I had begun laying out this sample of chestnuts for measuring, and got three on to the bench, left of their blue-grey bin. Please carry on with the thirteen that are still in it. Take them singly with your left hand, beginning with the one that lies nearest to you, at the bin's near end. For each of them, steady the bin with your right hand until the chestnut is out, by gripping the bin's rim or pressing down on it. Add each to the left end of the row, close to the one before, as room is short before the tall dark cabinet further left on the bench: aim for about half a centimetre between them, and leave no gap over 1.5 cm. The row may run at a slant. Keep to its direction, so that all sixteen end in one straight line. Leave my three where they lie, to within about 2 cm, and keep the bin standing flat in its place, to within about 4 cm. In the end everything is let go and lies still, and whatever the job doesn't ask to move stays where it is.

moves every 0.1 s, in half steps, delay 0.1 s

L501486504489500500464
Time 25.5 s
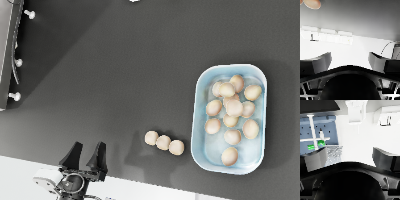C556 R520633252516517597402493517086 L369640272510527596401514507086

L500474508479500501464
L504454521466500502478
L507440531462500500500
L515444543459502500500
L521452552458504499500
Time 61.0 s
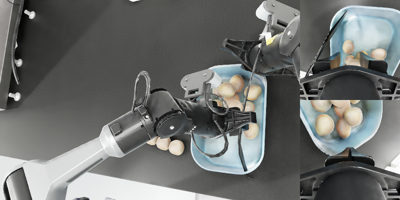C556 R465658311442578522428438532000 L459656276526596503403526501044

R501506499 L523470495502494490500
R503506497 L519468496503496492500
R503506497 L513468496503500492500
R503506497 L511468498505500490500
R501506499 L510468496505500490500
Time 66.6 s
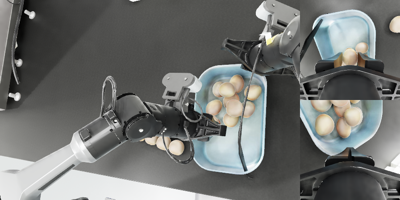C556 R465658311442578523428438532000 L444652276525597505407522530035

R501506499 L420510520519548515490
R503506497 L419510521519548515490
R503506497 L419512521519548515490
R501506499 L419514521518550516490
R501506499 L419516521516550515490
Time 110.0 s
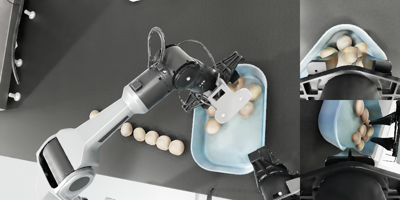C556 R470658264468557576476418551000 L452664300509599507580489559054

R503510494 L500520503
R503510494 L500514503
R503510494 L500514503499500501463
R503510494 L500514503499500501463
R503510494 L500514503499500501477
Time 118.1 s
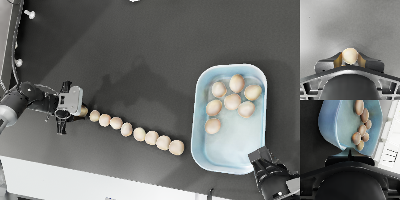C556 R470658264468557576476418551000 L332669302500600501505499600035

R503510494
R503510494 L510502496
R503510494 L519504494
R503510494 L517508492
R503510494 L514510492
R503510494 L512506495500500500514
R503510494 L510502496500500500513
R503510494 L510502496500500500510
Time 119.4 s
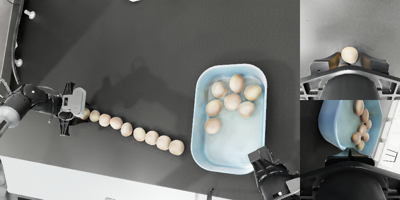C556 R470658264468557576476418551000 L334671301500600501505499600047

R503510494 L523442498515490505500
R503510494 L540438493515484505500
R503510494 L564454487508474500500
R503510494 L576472481503470497500
R503510494 L576484479497468497500
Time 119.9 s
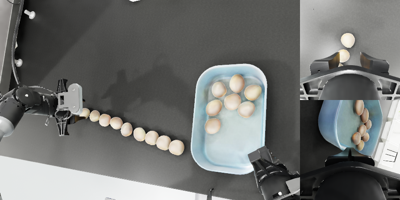C556 R470658264468557576476418551000 L341660301497599512495488599047

R503510494 L577492477494468497500
R503510494 L580494477494468497500
R503510494 L577496477494468497500
R503510494 L577496477496466498500
R503510494 L577496477496466498500
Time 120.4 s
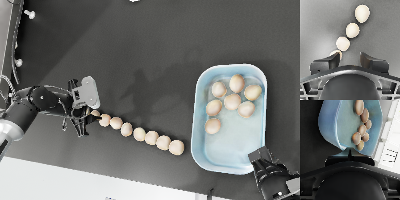C556 R470658264468557576476418551000 L359658297498599510473490596047

R503510494 L576498479496466498500
R503510494 L576498479497468500500
R503510494 L577498477497466500500
R503510494 L576496479499468501500
R503510494 L574496480499466501500
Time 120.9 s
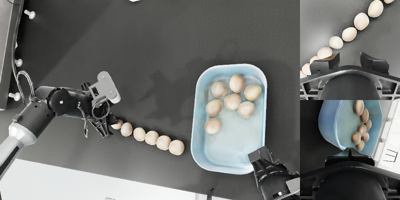C556 R470658264468557576476418551000 L377657293497600508451491587047

R503510494 L574494483500466503500
R503510494 L574492486501466501500
R503510494 L575494487501468501500
R503510494 L577498489501468501500
R503510494 L575500490500468503500
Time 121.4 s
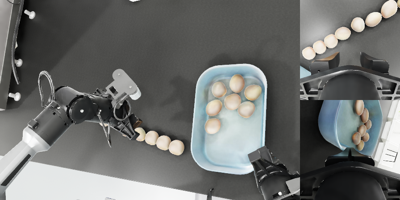C556 R470658264468557576476418551000 L394655288497600509433491574047

R503510494 L575498490503466503500
R503510494 L575498490504466502500
R503510494 L573496490504468502500
R503510494 L575496490504468502500
R503510494 L577496491507468502500
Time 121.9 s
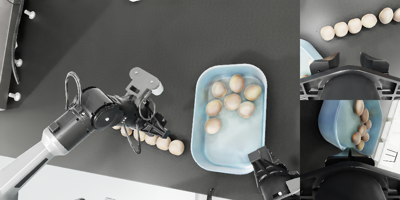C556 R470658264468557576476418551000 L412653285497599510418492556047

R503510494 L575498493507468502500
R503510494 L575498493508468500500
R503510494 L572498493507468499500
R503510494 L565498494507472499500
R503510494 L547498500507478502500
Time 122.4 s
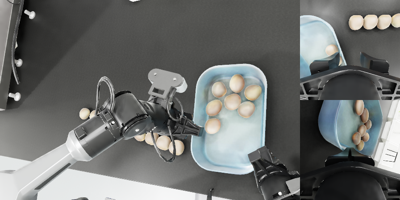C556 R470658264468557576476418551000 L429653281497599513407493536047

R503510494 L537498501507482502500
R503510494 L531498504507486502500
R503510494 L527496505507488502500
R503510494 L522496506507490502500
R503510494 L518496508506492503500
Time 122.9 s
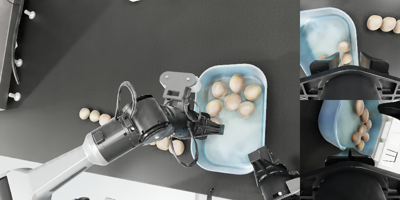C556 R470658264468557576476418551000 L438653279498599514403494524047

R503510494 L514496509506494503500
R503510494 L511496509506494503500
R503510494 L511494509507494502500
R503510494 L511494509507494502500
R503510494 L507494510507496504500
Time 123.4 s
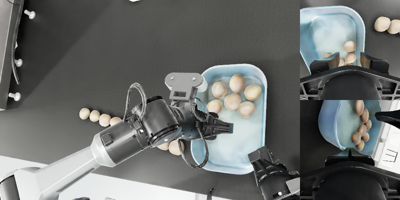C556 R470658264468557576476418551000 L442654278498599514402495518047

R503510494 L501494510507500504500
R503510494 L497494511507502504500
R503510494 L494494514507502504500
R503510494 L494494514506502503500
R503510494 L494494514506502503500
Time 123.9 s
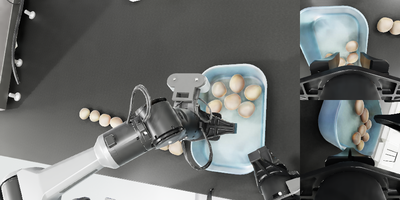C556 R470658264468557576476418551000 L443654278498599515402495517047

R503510494 L495494510
R503510494 L497496508
R503510494 L497498506
R503510494
R503510494
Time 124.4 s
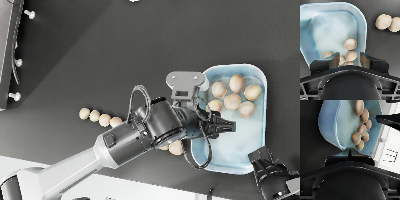C556 R470658264468557576476418551000 L443653279497598517402494517047

R503510494
R503510494 L500518500497498506500
R503510494 L499538499493498510500
R503510494 L499564499490498515500
R503510494 L497582497487498518500
R503510494 L499570499488498517500
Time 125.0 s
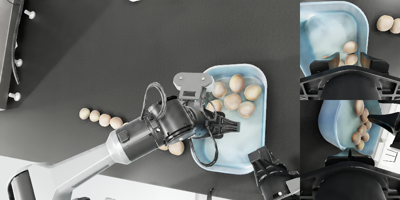C556 R470658264468557576476418551000 L443660280491599514402488518047

R503510494 L503552497491498511500
R503510494 L506538495493498507500
R503510494 L506526495496498504500
R503510494 L503518494
R503510494 L503510494
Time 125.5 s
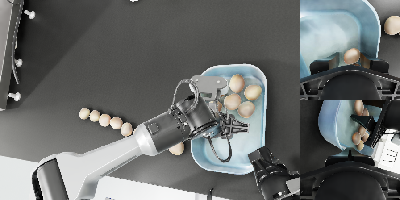C556 R470658264468557576476418551000 L443670280483598510403481518048

R503510494 L502506496
R503510494 L502506496497496500470
R503510494 L502506496497498500470
R503510494 L502504496499498499482
R503510494 L500504494499498499482
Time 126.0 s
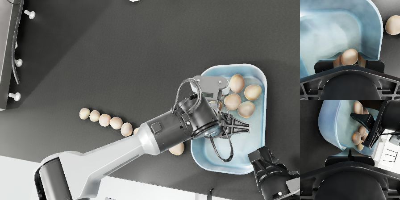C556 R470658264468557576476418551000 L443671280483598510404481518036

R503510494 L500504494497496500482
R503510494 L500484494500498494490
R503510494 L500464494503498492490
R503510494 L500424494509500483490
R503510494 L502390496515500475490
R503510494 L500400497514500476490
R503510494 L499428496509500483490
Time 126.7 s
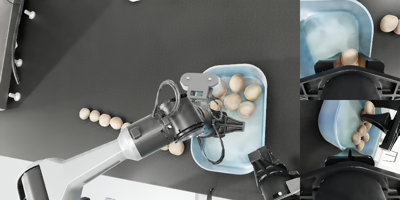C556 R470658264468557576476418551000 L444660280491599514402489517036

R503510494 L497464494504502493490
R503510494 L497484494
R503510494 L496492496
R503510494 L496494496
R503510494 L497494494
R503510494 L497494494
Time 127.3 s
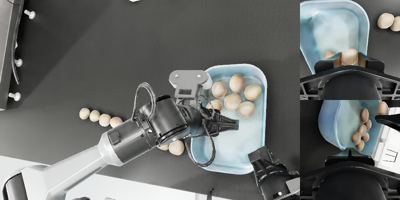C556 R470658264468557576476418551000 L444654280496598517402493517036

R503510494 L499494496
R503510494 L500496497
R503510494
R503510494
R503510494
R503510494
R503510494 L479500506499506501490
R503510494 L457502510497512506490
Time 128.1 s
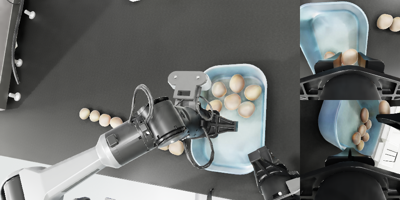C556 R470658264468557576476418551000 L444653279496598517402493518036

R503510494 L436502516496520507490
R503510494 L421504524493522507490
R503510494 L417504525493524507490
R503510494 L419506524491526505490
R503510494 L421508524491526503490
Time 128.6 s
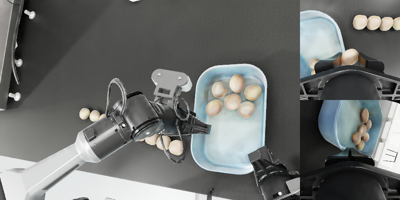C556 R470658264468557576476418551000 L428653282492599514406487532036

R503510494 L423510523491526503490
R503510494 L423510523491526503490
R503510494 L423512523490528501490
R503510494 L423514523490526501490
R503510494 L423514523492526500490
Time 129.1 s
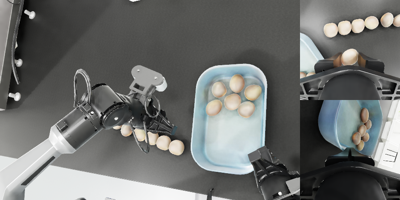C556 R470658264468557576476418551000 L410653285490599509415487550036

R503510494 L423516523493526498490
R503510494 L424516524492526497490
R503510494 L424516524492528497490
R503510494 L424516524492528497490
R503510494 L426516523494528497490
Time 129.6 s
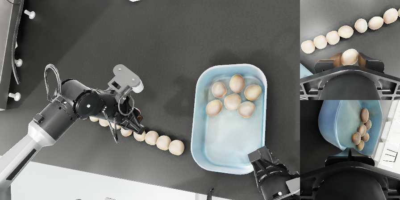C556 R470658264468557576476418551000 L392653289491599505426489566036

R503510494 L424516524496526496490
R503510494 L424516524496526496490
R503510494 L424516524495526494490
R503510494 L424516524497526494490
R503510494 L424516524497526494490
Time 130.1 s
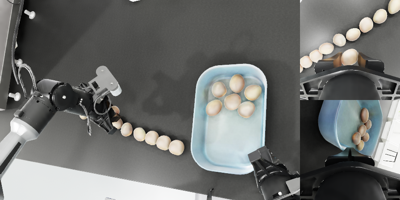C556 R470658264468557576476418551000 L375654293492600504440492580036

R503510494 L424518524497526494490
R503510494 L424518527500526494490
R503510494 L424518530500526494490
R503510494 L424518533500526494490
R503510494 L422518534503526494490
